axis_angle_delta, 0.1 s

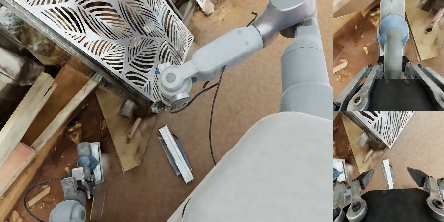R 337 -187 265, 8 -4 -100, -47 -88 0, 94. L 427 219 100, 42 -31 -85, -59 -81 0, 34. Camera 127 53 1186, 22 -23 -95, -73 -69 0

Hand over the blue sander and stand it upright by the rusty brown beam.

right position: 0.0 0.0 0.0; gripper: 9.5
left position: 0.1 0.9 -0.6; rotation: 0.17 0.14 0.98 0.6; gripper: 0.0
